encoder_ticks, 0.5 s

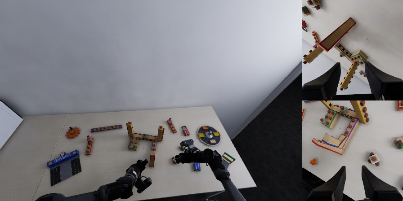R joints 2 69 -43 36 54 -33, 241 -189 184, 30 48 -82, 36 -85 -37, 29. L joints -71 79 -49 41 49 50, 199 53 185, 60 -17 -78, -41 77 -49, 47. Camera -40 7 971, 69 -4 -72, -3 -100 2
2070,2835,1562,2454,2662,1678,29,1240,2942,1487,2512,2605,2621,47

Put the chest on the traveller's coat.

2103,2905,1592,2349,2576,1474,28,1232,2999,1474,2545,2585,2857,47
